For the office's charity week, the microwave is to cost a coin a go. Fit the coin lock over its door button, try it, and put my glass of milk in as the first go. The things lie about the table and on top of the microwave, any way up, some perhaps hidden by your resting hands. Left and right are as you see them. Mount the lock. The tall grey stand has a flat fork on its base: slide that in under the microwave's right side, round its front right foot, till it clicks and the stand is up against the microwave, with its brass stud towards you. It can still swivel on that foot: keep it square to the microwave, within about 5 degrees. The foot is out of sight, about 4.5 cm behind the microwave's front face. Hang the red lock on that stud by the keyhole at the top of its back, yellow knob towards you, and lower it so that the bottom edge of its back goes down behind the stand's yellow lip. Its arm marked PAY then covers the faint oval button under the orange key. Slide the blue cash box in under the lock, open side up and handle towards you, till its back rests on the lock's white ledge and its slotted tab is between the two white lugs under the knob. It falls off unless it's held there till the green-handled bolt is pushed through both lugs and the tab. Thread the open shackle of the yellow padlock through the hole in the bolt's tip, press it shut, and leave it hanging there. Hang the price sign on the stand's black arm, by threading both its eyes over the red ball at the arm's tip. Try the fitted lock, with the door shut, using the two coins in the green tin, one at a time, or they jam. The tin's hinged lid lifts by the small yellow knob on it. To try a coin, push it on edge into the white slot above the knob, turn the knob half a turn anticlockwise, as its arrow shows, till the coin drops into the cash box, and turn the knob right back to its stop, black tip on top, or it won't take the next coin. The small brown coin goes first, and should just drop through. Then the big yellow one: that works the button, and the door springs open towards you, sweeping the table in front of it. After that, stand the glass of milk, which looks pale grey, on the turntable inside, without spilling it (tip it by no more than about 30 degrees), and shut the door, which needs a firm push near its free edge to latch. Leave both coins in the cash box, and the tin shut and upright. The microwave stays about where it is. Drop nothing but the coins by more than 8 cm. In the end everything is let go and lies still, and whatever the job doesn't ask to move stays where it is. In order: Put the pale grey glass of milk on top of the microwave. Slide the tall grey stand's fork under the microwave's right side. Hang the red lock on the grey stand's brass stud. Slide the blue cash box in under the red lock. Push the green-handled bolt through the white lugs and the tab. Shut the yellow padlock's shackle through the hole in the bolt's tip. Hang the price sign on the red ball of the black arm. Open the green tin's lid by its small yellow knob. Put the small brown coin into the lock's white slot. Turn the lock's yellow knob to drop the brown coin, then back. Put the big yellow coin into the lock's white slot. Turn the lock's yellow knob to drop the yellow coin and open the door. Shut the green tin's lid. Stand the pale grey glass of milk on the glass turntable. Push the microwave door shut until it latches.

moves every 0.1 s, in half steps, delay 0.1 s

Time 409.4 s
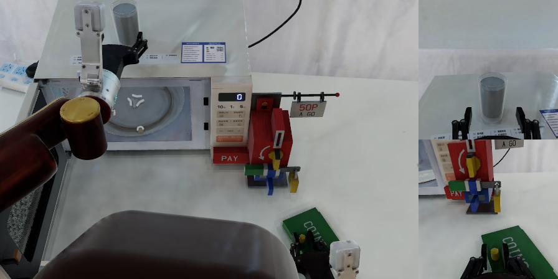C551 R547728367482520596598508517024e584687225 L456656439507512599600500493070e390653315

hold
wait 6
R505494477 L502502514
R508490453 L502504530
R508470451501490496500 L505504538
R507452461503480494500 L503506538
